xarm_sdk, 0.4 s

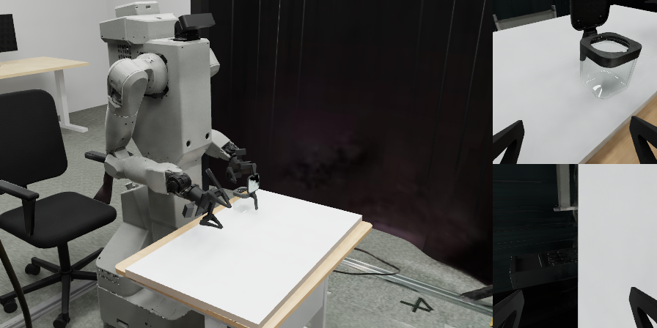R 447 -243 132, 93 0 -36, -36 -1 -93, 89. L 235 192 72, 77 -58 -26, -61 -80 -1, 89. Camera 1367 -1444 872, -53 77 -34, 82 57 0
right.set_servo_cartesian([447.1, -243.3, 131.9, -111.2, -0.5, -90.0])
right.set_gripper_position(845)
left.set_servo_cartesian([234.7, 192.0, 71.5, -178.3, -74.9, -39.0])
left.set_gripper_position(843)

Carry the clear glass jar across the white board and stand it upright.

right.set_servo_cartesian([448.1, -242.0, 133.9, -111.2, -0.5, -90.0])
right.set_gripper_position(842)
left.set_servo_cartesian([259.7, 165.2, 82.3, -176.7, -77.5, -39.8])
